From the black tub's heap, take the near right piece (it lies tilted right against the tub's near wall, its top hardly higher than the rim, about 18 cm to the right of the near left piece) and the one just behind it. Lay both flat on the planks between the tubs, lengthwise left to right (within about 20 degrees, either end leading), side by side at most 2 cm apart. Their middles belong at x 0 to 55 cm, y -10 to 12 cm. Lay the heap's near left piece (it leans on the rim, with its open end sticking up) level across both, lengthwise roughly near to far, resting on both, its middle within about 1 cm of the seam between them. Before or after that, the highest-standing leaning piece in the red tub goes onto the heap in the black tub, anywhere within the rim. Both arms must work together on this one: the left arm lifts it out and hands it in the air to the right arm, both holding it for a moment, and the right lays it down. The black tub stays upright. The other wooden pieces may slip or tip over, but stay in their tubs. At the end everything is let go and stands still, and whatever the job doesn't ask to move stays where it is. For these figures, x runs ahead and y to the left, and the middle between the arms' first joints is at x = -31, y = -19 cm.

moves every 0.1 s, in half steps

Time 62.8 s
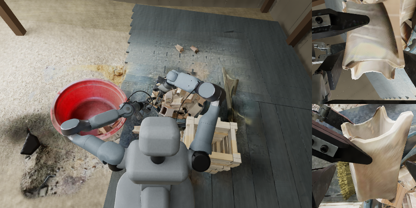C560 R506798429463593493524516596095e581683372 L501795432561551561443581489072e378740340

R524452507
R520446503509494511500 L487518485492496498490
R513456491516488525500e560478464 L474538470484492497490
R503480478516486529500e568496470 L457566449472488494490
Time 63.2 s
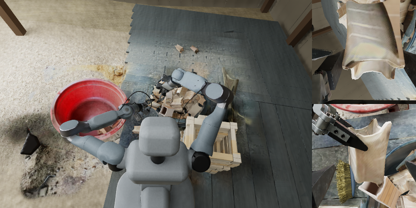C560 R508788429452588498517512598095e588679367 L497800428560555559445581479072e377740337

R494498472514486527500 L446582435465484492490
R490508471514486527500 L442588429463482492490
R488510473514486529500 L443588425463482490490
R488510473512486527500 L441586427463480492490
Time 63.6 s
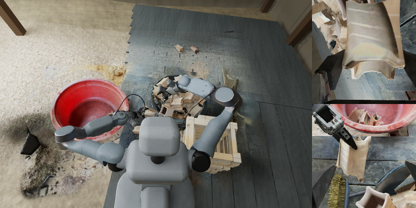C560 R505788425436577501506504600095e599683364 L487816415557564551454577455072e373739329

R488512473512486527500 L439590428461480492490
R489510477512488525500 L443588427461482492490e487502455
R493510480509490521500 L438590430461482492490e489502457
R497506488507494510500 L438590432463480492490
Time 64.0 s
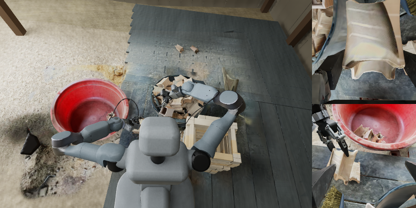C560 R502789420423563500496495600095e607690363 L474836398555575538468560427072e370739320

R502506498 L436590436463480492490
L444598435461480490490
R502502502 L444604443459480492490
R502502502 L457614457459480492490
